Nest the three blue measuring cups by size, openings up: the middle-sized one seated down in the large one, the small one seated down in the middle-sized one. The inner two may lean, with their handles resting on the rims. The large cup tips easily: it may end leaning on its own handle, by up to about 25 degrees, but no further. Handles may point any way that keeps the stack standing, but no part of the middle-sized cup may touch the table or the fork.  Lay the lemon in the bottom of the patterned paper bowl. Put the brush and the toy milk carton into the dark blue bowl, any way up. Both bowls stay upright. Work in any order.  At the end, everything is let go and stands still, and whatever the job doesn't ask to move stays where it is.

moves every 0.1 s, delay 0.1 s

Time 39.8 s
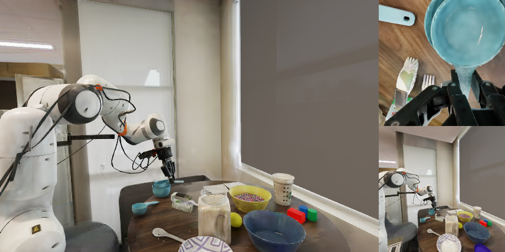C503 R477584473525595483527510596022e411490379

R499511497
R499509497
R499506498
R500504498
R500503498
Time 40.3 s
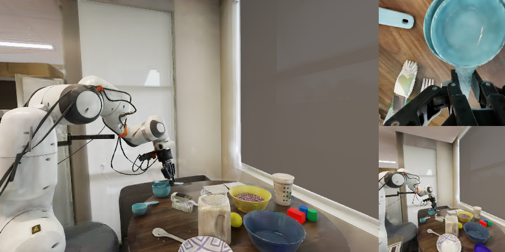C503 R477586473525595483526510596022e412491379

R500503497502501499515
R500501496501501499515
R499499496501500499515
R499497497500500500509
R498497498
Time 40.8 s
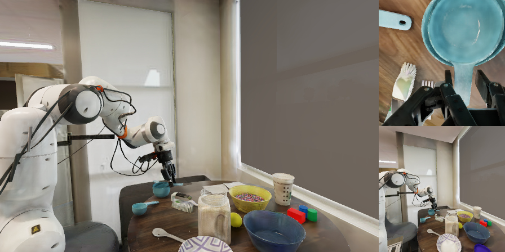C503 R478587473525596484527509596037e412491379

R498498499
hold
hold
hold
hold
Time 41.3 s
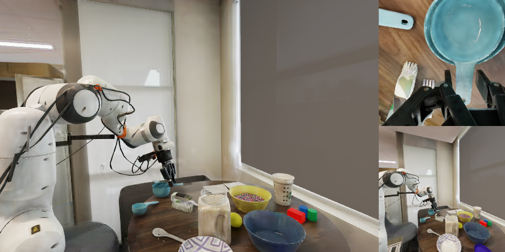C503 R477587473526595485527508596037e411490378

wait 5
R496488502
R493474504
R490470503498493504500
R488471501496486508500
R486479496494481511500
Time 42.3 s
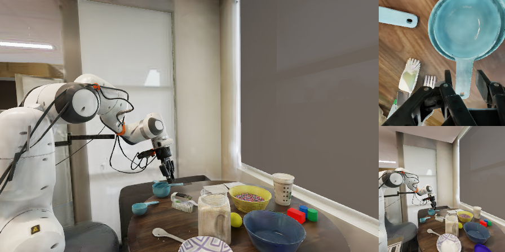C503 R476582473525595483524510597037e410490377

R486486492494479513500
R486491489494478513500
R487494488494477514500
R487495486495477514500
R487496486496477514500
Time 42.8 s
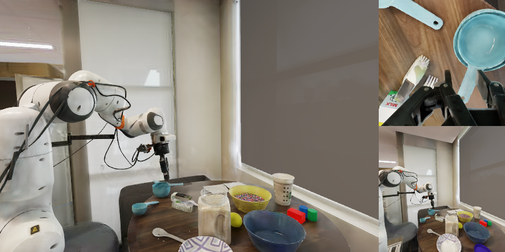C503 R470578469515597481496520598037e409489375

R488497485496477514512
R488498484497477514512
R488500483497477514509
R488501482498477514500
R487502481499477514500
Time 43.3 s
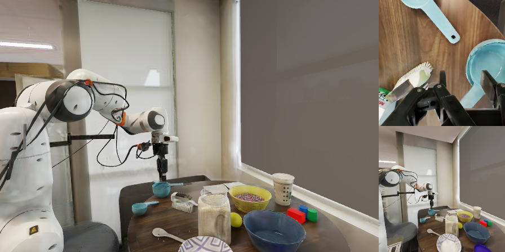C503 R466578464504597478464522591050e408489374

R487502481499477514500
R487502481500478514500
R487502481500478514500
R491501486501484511500
R493501487501486510500
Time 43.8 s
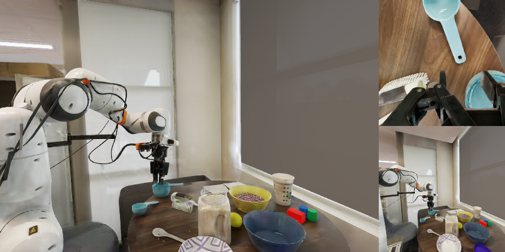C503 R461580458494597475437516576050e407489373

R493502488501486509500
R493502488501487509500
R495501491501491507500
R495501492502491507500
R495501492502491507500
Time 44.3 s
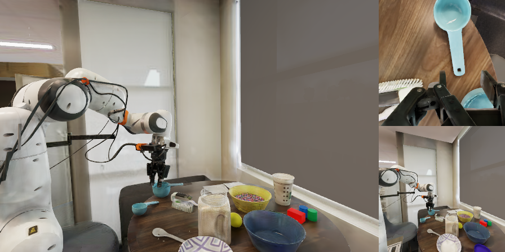C503 R458581455489596473424509564050e407489372

R495502491502490508500
R495503490502490508500
R497502493502493506500
R498500495502496504500
R499499497502498502500
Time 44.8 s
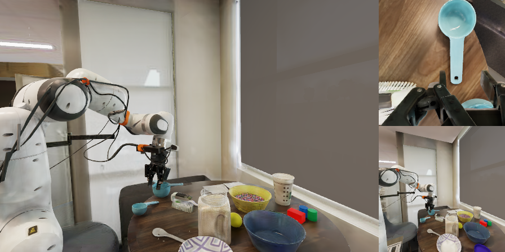C503 R457583453484595473417502555050e407489372

R499498498
R500498498
R500498498
R500498498
R500498499
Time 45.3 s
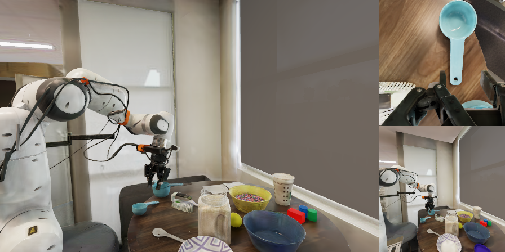C503 R457582452483595473416500554050e407488371

hold
hold
R499501501
R499501501
R500501501
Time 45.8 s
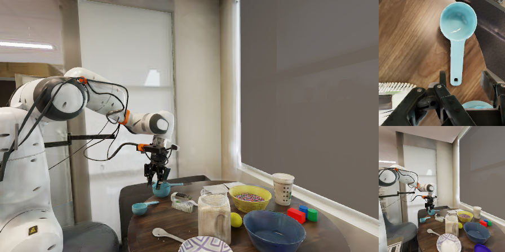C503 R457582452483595474416500554050e407488371

hold
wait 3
R499514498
R498525496
R497526495
R497527494
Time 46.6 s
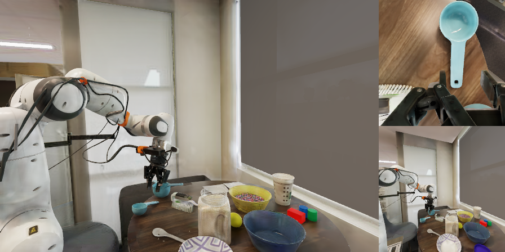C503 R456585451483595474416500554050e407488371

R497524495
R497521495
R498518496
R498515497
R499510499
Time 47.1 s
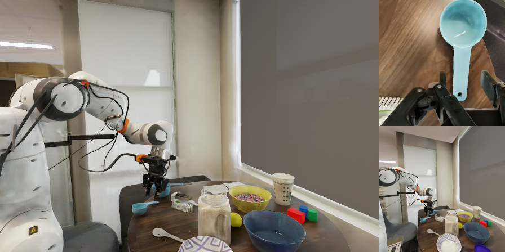C503 R455593449483595474416500554050e407488371

R499509499
R499508499
R499509499
R499510499
R499509499
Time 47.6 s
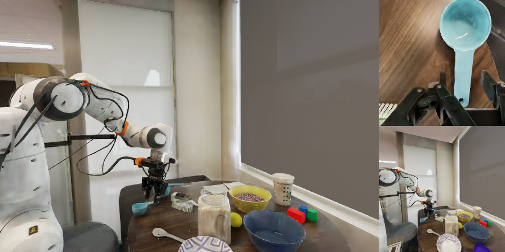C503 R454597448483595474416500554050e407488371

R500506500
R500504501
R501502502
R501501502
R501501502500500499460
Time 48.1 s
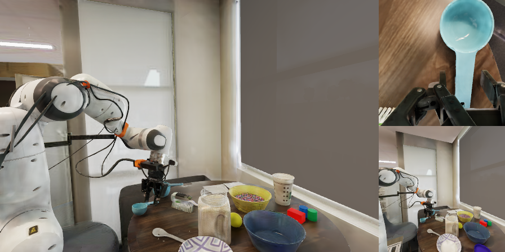C503 R454598447483595474416500554050e407488371

R501501502500500499460
R500501501500500499460
R500501501500500499462
R500501500500500500472
R500501500500500500479
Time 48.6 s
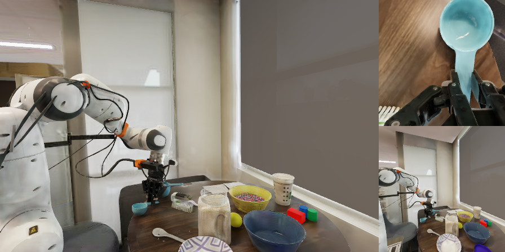C503 R454598448483595474416500554021e406488370

R500501500500500500479
R500501500500500500479
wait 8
R500491500501496501490
R500480501502492501490
R500475501504485503490
R501471501506479504490
R500470500506475506490
R499470500506474507490
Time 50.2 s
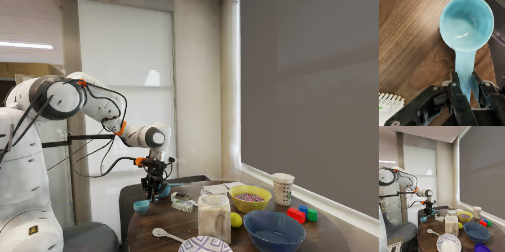C503 R454595449486596476409497541021e405488369

R497470500506473507490
R497470500506473508490
R496470501506472507490
R496471502505472507490
R495471503505472507490
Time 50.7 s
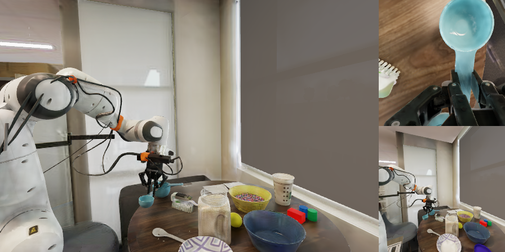C503 R455588450488597480401490508021e402487366

R495472504505472507490
R495472505505472507490
R495473506505472507490
R494473507505472507490
R494474508505472507490
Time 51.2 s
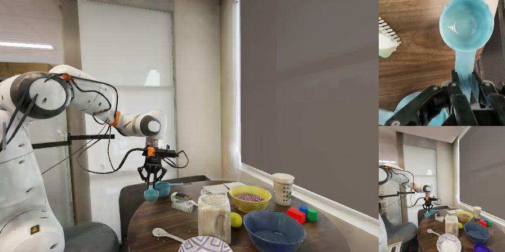C503 R454582453490598483405486472021e400487364

R494475509505472507490
R494476510505472506490
R493478511505472506490
R493479512505471506490
R493480513505471506490
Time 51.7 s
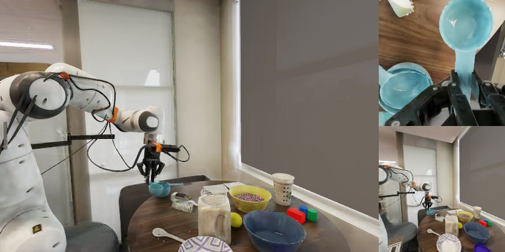C503 R452578457492599487421486441021e400487364

R493481514505471505490
R494483515505472505490
R494486516505472505490
R495488518505471505490
R496490520505471504490
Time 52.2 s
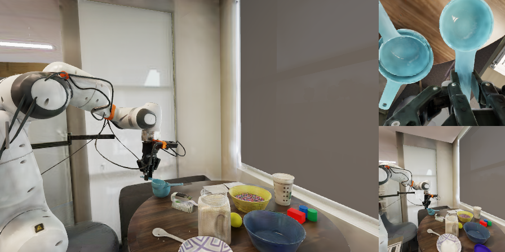C503 R449574462493599490447488416021e399487364

R496492522505471504490
R497494523505471504490
R499494518504479503490
R499495518504481503490
R500495517504482503490
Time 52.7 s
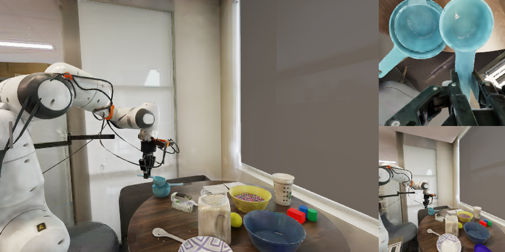C503 R447574467494600493477492403021e400487365

R499495517504482503490
R499496516504482503490
R499497516503483502490
R499497515503483502490
R499497514503485502490
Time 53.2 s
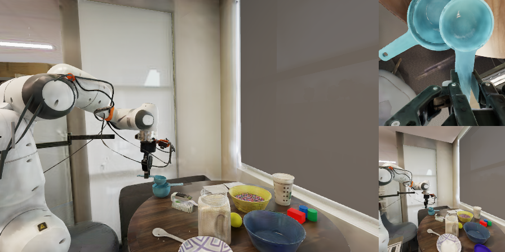C503 R446575470495600495498495400021e401487366

R500496511502489502490
R501495509502494502490
R502494507501496502490
R502494506501497502490
R502493506501498502490
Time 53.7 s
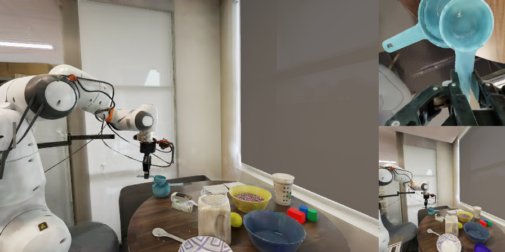C503 R446576472495600496507496400021e401487367

R502493506
R501494506
R500496504
R499498501
R499499499
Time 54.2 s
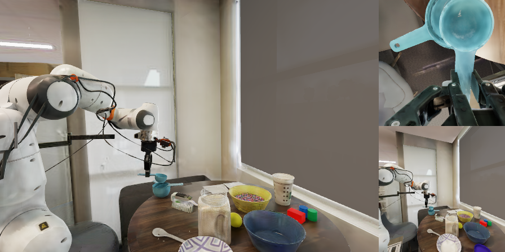C503 R447574474494600498509498400021e402488368

R498499497
R499499497
R499499497
hold
hold
